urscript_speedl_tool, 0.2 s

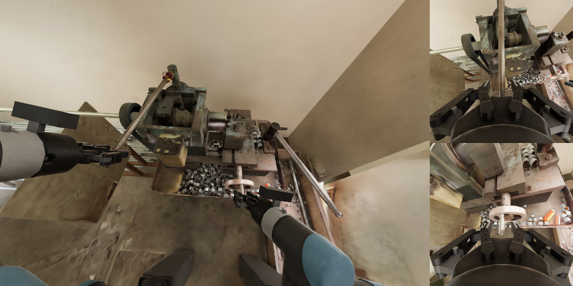R 110 515 94, -29 78 55, 93 38 -5, 48. L -276 320 168, 12 87 49, 97 0 -25, 52. Camera 800, 1 85 52, 100 -1 0

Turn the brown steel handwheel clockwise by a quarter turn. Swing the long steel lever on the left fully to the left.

speedl(in_tool([0.000, 0.001, -0.002, 0.00, 0.00, 0.00]), a=5) # right
rq_move(111) # right
speedl(in_tool([-0.001, 0.000, -0.002, 0.00, 0.00, 0.00]), a=5) # left
rq_move(99) # left
